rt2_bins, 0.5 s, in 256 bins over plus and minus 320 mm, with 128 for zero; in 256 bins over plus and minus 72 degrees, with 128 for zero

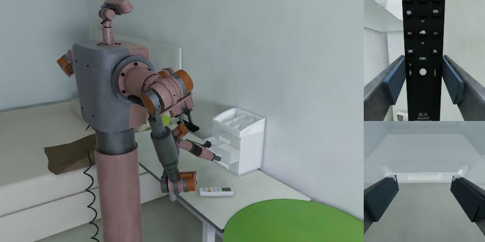R 497 -50 82, 86 -3 -51, -4 -100 -1, 66. L 484 155 191, 21 -26 -94, -97 2 -23, 40. Camera -546 -1219 837, 55 76 -34, 81 -59 0

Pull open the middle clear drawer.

0 107 129 128 128 128 128 12 128 128 128 128 128 128 255
